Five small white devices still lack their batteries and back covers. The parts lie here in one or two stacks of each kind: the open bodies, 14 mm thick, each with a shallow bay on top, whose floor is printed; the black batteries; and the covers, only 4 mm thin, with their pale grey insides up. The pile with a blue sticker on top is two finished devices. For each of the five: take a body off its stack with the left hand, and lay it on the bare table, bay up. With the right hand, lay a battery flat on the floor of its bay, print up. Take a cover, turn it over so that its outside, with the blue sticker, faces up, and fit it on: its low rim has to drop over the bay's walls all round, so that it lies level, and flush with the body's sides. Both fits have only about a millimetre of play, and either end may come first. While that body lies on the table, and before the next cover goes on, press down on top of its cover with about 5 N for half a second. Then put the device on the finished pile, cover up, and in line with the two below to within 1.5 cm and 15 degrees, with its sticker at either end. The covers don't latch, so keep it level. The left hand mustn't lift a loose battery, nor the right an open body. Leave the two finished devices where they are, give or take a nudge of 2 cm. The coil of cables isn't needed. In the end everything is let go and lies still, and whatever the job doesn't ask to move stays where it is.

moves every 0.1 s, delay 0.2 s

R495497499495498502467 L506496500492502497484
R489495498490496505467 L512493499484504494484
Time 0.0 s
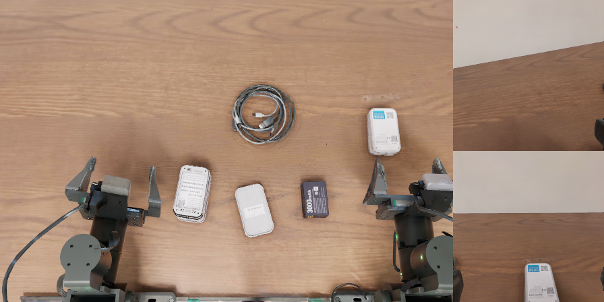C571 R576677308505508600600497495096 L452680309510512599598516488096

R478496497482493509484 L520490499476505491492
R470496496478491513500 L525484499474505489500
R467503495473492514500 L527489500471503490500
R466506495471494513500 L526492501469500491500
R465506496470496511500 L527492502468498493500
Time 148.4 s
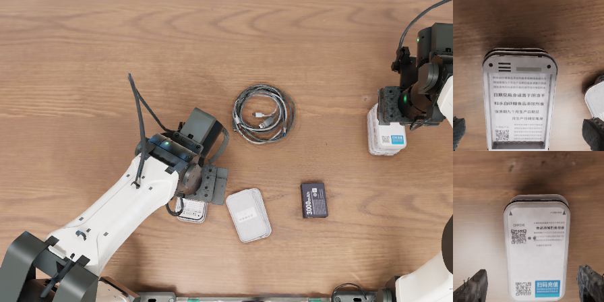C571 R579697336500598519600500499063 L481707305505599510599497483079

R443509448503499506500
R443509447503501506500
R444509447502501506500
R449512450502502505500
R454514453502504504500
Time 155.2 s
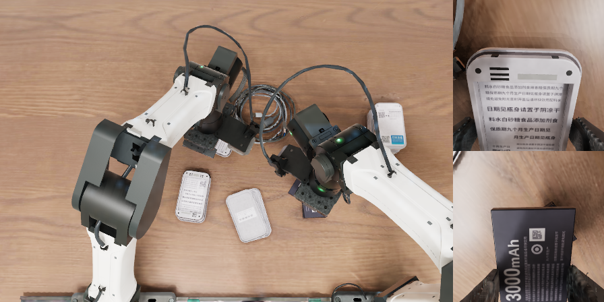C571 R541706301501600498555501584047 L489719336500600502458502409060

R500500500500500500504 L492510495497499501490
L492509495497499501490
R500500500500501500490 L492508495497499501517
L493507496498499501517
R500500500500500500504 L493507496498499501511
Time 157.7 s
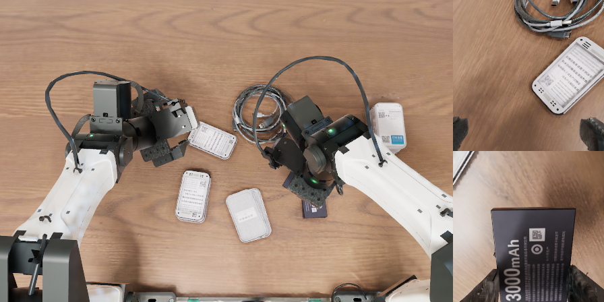C571 R534705307500600499553501585047 L471696336552566555545533417075

R449495547505494497500 L488452481505496450500
R449496548506493497490 L485448477504504451500
R450496548506493496490 L483447473502512453500
R451500544506493496490 L486453473498518462500
R452504540506493496504 L490468472489522470500
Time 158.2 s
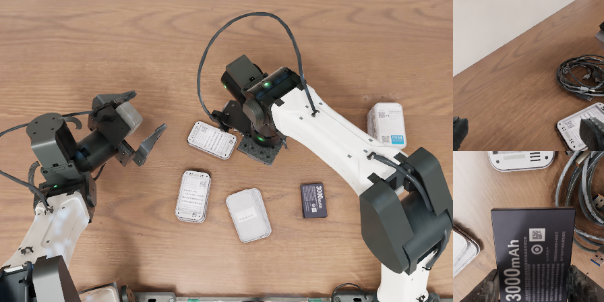C571 R512702328501600502546498589047 L459675336567514573569523431075

R463515522504495496500 L500483477485519480500
R471524509504496497490 L505493484485514486500
R482526498502498497490 L507494491490509492500
R485523498502499498490 L503494495494505496500
R491517498502500498504 L502495497496503497500
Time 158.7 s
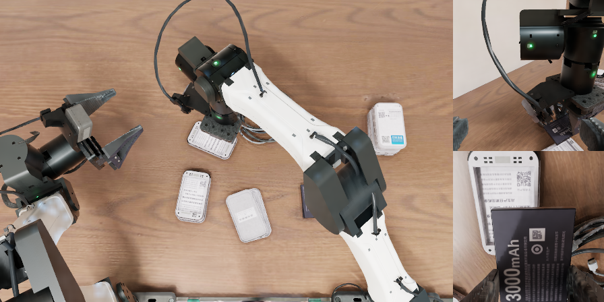C571 R497708336502600505541494591047 L456668329580500560560503420075

R495514498502500497500 L501492499
R498511498501500497490 L501491500
R500511498501500497490 L500494501
R500511499501499497504 L500495501
R500510499501499497500 L500496501
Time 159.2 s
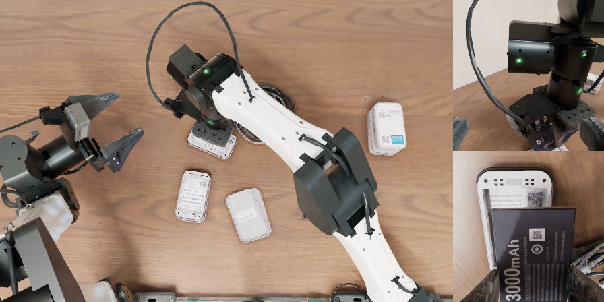C571 R494710336501600506541494591047 L456668329582501558558497418075

R501511498501499496490 L500497500
R501510498501499496490 L500497500
R501509497500499497490
R502507498500500498504
R502504499
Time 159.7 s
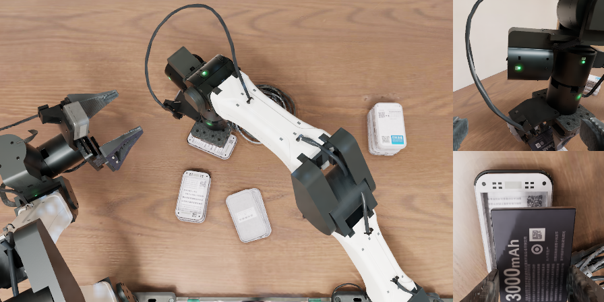C571 R494711336503600507540492591047 L456667329582500557557498418075

R501501500500500499490
hold
R500499500500500500504
hold
R499498500500500500490
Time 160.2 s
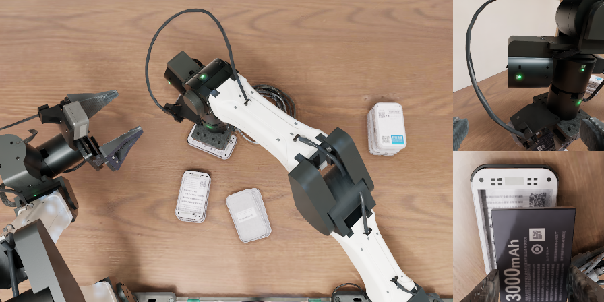C571 R494713336505600507540492591047 L456667329582500557557498418075

R499498500
R499498500500500501504
R498498501
R499498500500500500490
R499498500
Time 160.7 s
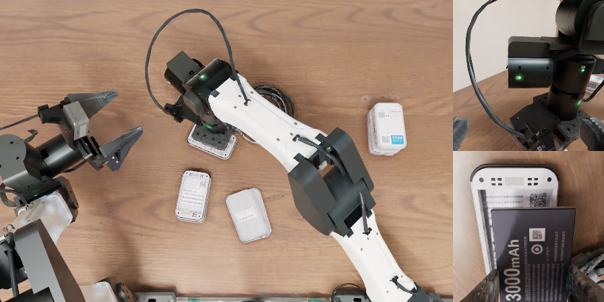C571 R494713336505600507540492591047 L456667329582500557557498418075

R499498501501500501504
hold
R500499500500500500490
R498503498
R495507497499501500504
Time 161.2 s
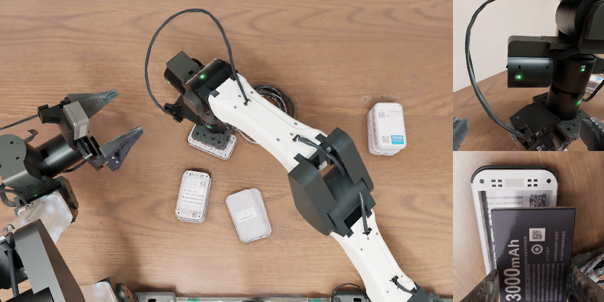C571 R494713336504600507540491591047 L456667329582500557557498418075

R495510496
R495512497499501499490
R497510499
R498508501
R498505502500500501504
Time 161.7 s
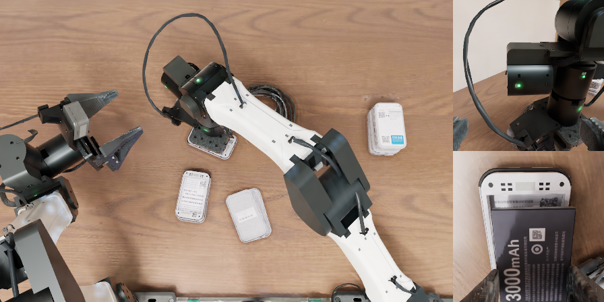C571 R493715334506600506541492591047 L456667329582500557557498418075

R498503502
R499503501500500500490
R499504502
R499503502
R499502502500500501504
